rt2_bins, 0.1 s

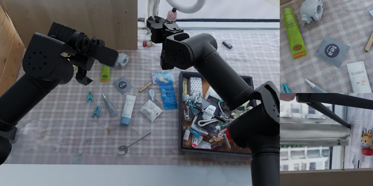R 790 -71 218, 87 15 -47, -15 99 2, 12. L 574 152 199, 32 -6 -95, -87 38 -32, 108. Camera 155 3 863, 42 -2 -91, -1 -100 2

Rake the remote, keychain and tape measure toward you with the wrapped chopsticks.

0 128 129 125 128 128 128 255 128 128 128 128 128 128 0
